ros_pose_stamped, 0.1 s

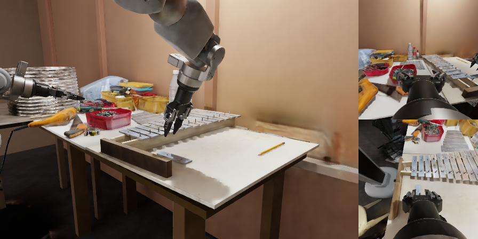R 517 -210 90, -1 44 -90, 100 6 1, 37. L 423 225 169, 95 -13 -27, -13 -99 -1, 102. Camera -57 -851 334, 67 70 -23, 72 -69 0
right_pose: {position: {x: 0.5170, y: -0.2102, z: 0.0898}, orientation: {x: -0.668, y: -0.710, z: -0.159, w: 0.159}}
right_gripper: {position: 0.0373}
left_pose: {position: {x: 0.4227, y: 0.2246, z: 0.1694}, orientation: {x: 0.794, y: -0.055, z: 0.604, w: 0.038}}
left_gripper: {position: 0.1018}

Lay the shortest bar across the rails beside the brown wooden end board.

right_pose: {position: {x: 0.5059, y: -0.2402, z: 0.0578}, orientation: {x: -0.670, y: -0.708, z: -0.155, w: 0.161}}
right_gripper: {position: 0.0372}
